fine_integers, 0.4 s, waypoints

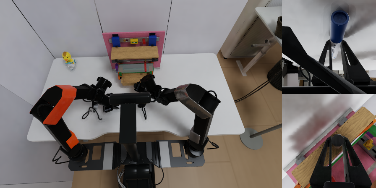R 321 -15 75, 64 55 -55, -1 71 70, 16. L 221 102 15, 2 -50 -87, 100 6 -2, 15. Camera -147 -32 806, 49 -1 -87, -5 -100 -1
32064,-1544,7528,3272,22943,9449,1586,22083,10165,1500,18622,19899,-5165,1455

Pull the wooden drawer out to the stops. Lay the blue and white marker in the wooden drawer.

31464,-1516,7528,3258,22936,9525,392,22139,10225,1452,18670,19789,-5064,208
